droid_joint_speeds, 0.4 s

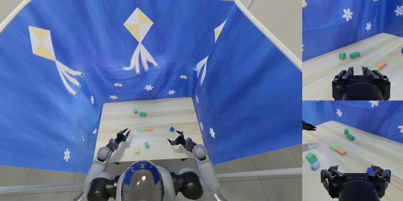R joints -106 52 48 127 19 -31 -38, 352 -221 135, 62 52 -59, 64 -77 -1, 100. L joints 98 -56 -32 -121 -19 22 19, 421 150 118, 74 -52 -43, -59 -81 -3, 26. Camera 23 -25 1328, 49 -3 -87, -5 -100 0

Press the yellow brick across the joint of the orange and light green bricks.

[0.84, -0.29, -0.94, -0.27, -0.09, 0.07, -0.17, 0.21, -0.66, 0.33, 0.44, 0.42, 0.02, 0.09, 0.62, 1.00]
